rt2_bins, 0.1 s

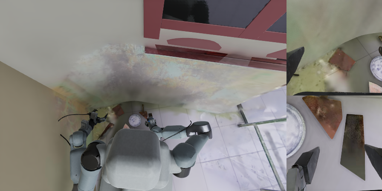R 293 -72 70, 45 17 -88, 37 -93 0, 67. L 287 336 358, 76 -21 -61, -25 -97 2, 101. Camera 71 -17 1433, 34 2 -94, 8 -100 1

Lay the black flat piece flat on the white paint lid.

0 130 127 128 128 127 125 84 128 128 128 128 128 128 0
